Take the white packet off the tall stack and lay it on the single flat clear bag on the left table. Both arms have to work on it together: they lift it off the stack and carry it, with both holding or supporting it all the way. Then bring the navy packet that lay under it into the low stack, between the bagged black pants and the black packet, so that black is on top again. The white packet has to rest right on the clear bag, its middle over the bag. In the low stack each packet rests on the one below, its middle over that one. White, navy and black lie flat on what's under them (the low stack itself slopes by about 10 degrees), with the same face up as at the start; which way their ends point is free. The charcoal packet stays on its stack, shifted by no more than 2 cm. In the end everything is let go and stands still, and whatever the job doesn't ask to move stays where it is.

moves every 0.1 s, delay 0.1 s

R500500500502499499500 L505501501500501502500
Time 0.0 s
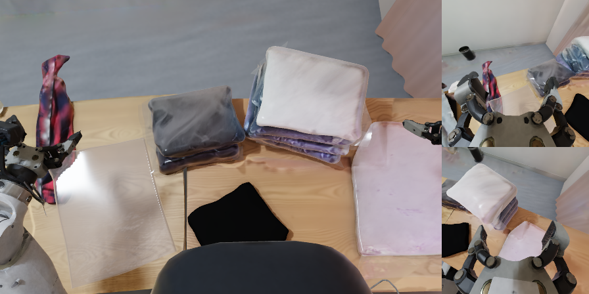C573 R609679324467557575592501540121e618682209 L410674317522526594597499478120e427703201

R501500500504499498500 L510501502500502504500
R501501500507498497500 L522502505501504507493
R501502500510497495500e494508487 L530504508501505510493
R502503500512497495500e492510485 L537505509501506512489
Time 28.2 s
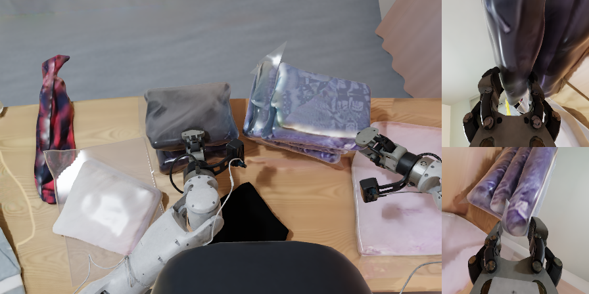C573 R588720319438549562465413535056e633646213 L478730327488549586507587451052e430701218

R504502494 L499490500503503500490
R502502496 L499491501503502500490
R501502497 L499490501503502500490
R501502497 L497489501503503500490
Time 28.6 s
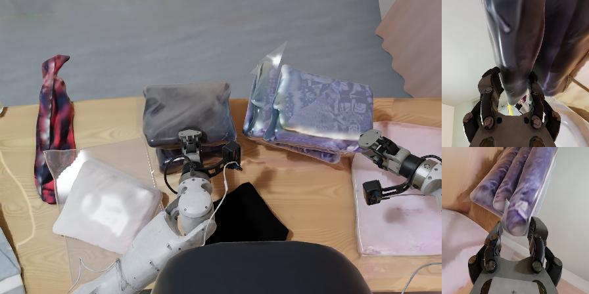C573 R589720318438549562465413535056e633645212 L477728326491547588505588453052e426701217

R500503497 L498489500503503500490
R500503497 L497490500503503500490
R500502498 L499491501503502500490
R501502498 L499493501
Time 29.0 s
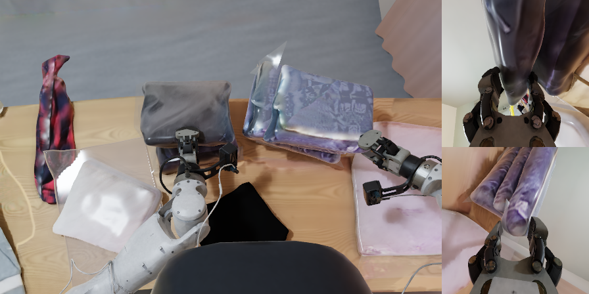C573 R589720317438549561465413535056e633645212 L476726326494545589503589455052e423700216

R501502499 L501494501
L502495501
L502495502
L502495502
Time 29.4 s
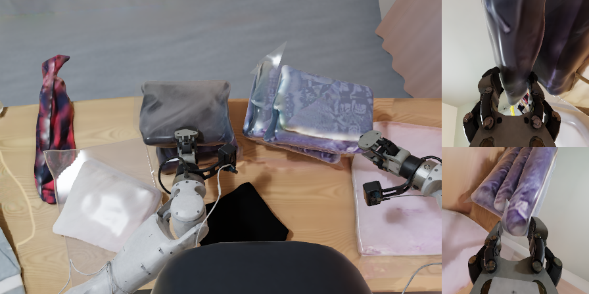C573 R589720317438549561465413535056e633645212 L475725326494545589503589455052e422700216

L502496501
L502497501
L501498501
hold
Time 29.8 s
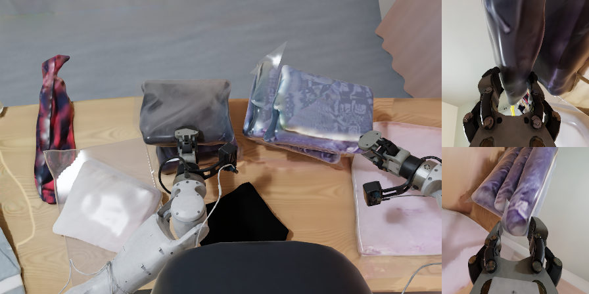C573 R589720317438550561465413535056e633645212 L476725326494544590503590456052e422700216

hold
hold
R500501500501499500530 L494498498
R499502501502498501530 L488496496
R497501503504497504526 L476494492
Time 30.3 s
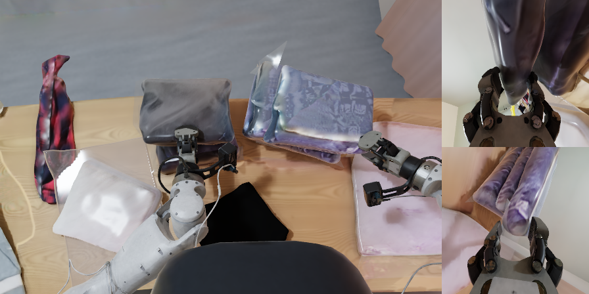C573 R590722317438549561465413535078e633646213 L474723326495543590503590457052e419699215

R495500504505496505508 L468492489501500500490
R497501503503498503500 L473494491
R495499506505499506500 L473494491
R491496509509499509500 L470492489500500500490
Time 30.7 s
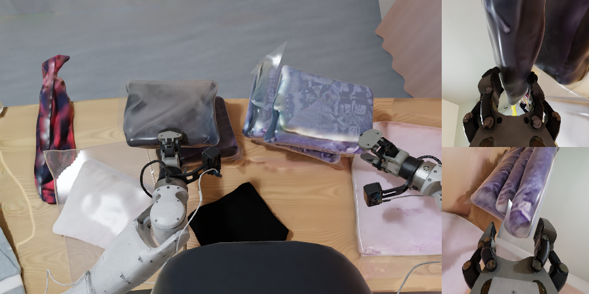C573 R588722319432539562471408527085e632650215 L463719322496542591503591458052e410696209

R491499507508499508500 L469492490
R492499506506499508495 L470494489501500500490
R493497507507500509495 L467494488
R493498507507500508500 L466496489501500501490
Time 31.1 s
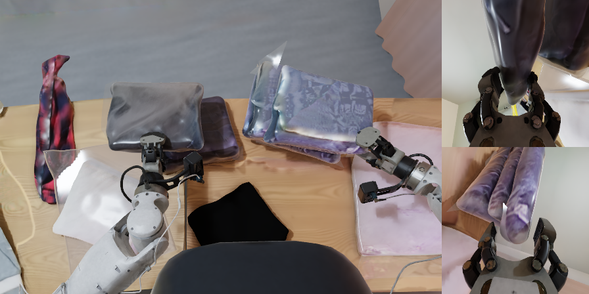C573 R586722321428527564480404519081e631655217 L452717318496541591503591459052e401692204

R497499503504500504460 L467497489
R500499500502500501460 L465499488
R502498499501500500462 L462499488501499501490
R501498500501500500460 L463499488
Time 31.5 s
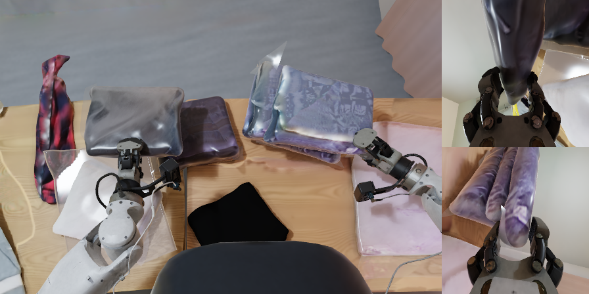C573 R585722321428523565483403516061e630658218 L437715314496539592503592461052e389681196

R501497500501500500460 L463500486501500501490
R500497500501500501460 L463499487
R500493501 L462500487
R500489501502500502490 L462500487501500501490
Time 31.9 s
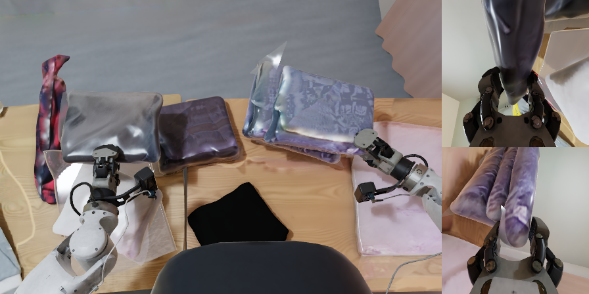C573 R586722321428523565483403516060e630657217 L425715310497538592503593462052e381671191

R499485501503500502490 L463500487
R498480502504500503490 L463501487
R497475503505500504490 L462500487
R499474504505500504490 L462500488501500502490
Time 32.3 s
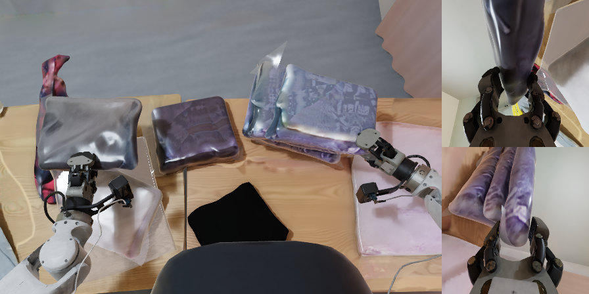C573 R586718320427520566486402515059e630656217 L411713305497536593503593464052e374656188

R498481503504499502490 L477502492
R498484503504499502490 L480503492
R497483503504499502490 L479500493
R498482504504500502490 L478500494e497482497
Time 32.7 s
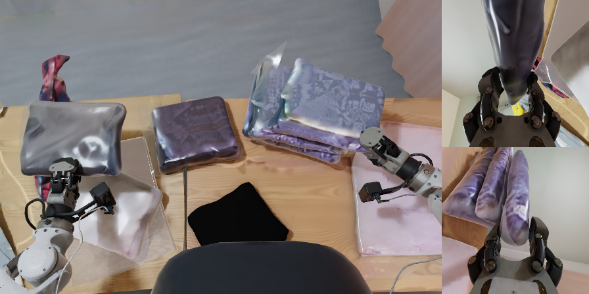C573 R586714320427518566488402513058e631654216 L402713302497535594502594465052e371645188

R498483504504500502490 L482502494e501494489
R498485504504500502490 L484502494
R498486504503500502490 L486501496501499500490
R498488503503500502490 L489500497
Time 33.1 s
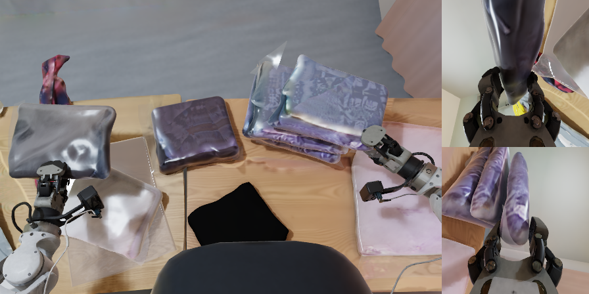C573 R586713320427516566489401512057e631653216 L397714301497535594502594465052e371642186

R498489503503500501490 L490500498
R497490503503500501490 L490500498
R498491503 L490500498
R498491503 L490500498
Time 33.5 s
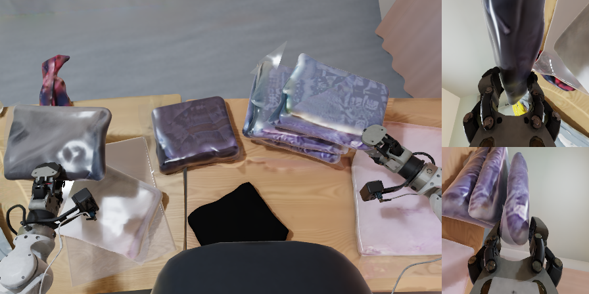C573 R586712320427516566489401512057e631653215 L395713300497535594502594465052e372642183

R498491503 L493500498
R498493503 L495500499
R499496502 L497500500
R499498501 L498500501
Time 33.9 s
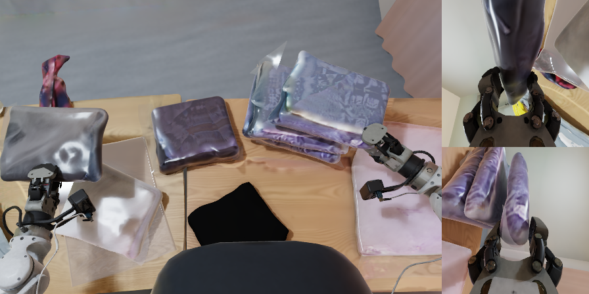C573 R586710321427514566490401510057e631653215 L393713299497534594502594466052e372643182

L498500500
L498500500
L498500500
hold
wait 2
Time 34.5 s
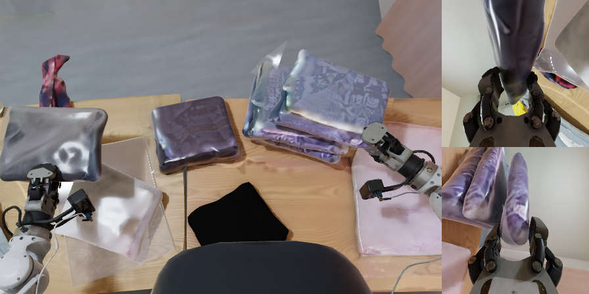C573 R585710321427514566490401510057e632652215 L393713299497535594502594465052e372643182

hold
R493500498
R486499495500501500490
R475500490499502499490
R468502486498502499490
R469502486498501500490
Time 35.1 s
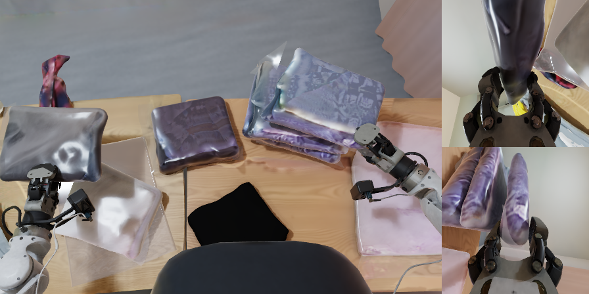C573 R575709319429514569490401510057e632651214 L393713299497535594502594465052e372642182

R469503486499502500490
R468503486499503499490
R464502484498502500490
R465502485498502500490
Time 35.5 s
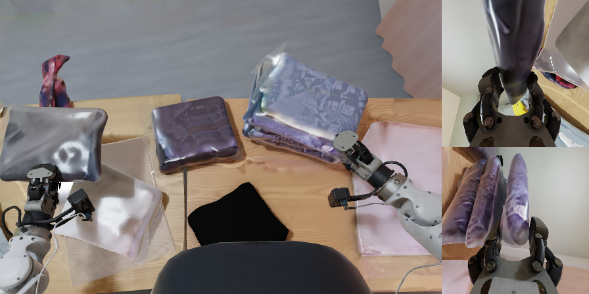C573 R564709315432515572490401511057e632650213 L393713299497535594502594465052e372642182

R465502485499502500490
R464502485499502500490
R463501485498502500490
R463501485498503500490
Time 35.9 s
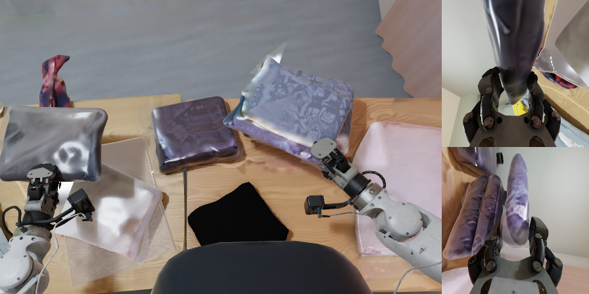C573 R551709311436517575490401513057e632652214 L393713299497535594502594465052e372642182

R464501485
R463501485499502500490
R464501486499503500490
R463500485499502500490
